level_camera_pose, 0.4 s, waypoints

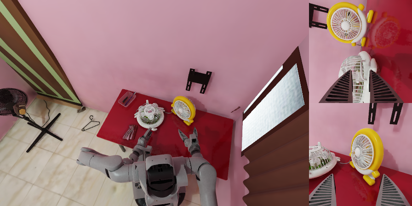R 229 1235 558, -10 40 91, 99 -3 12, 119. L -72 1314 584, 42 23 88, 4 96 -27, 44. Camera 1410, -2 83 55, 100 3 0
R557809389490540591599497512119 L482829396542523588504596473044

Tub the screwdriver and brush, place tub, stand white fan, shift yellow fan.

L484838396543524587506595471045
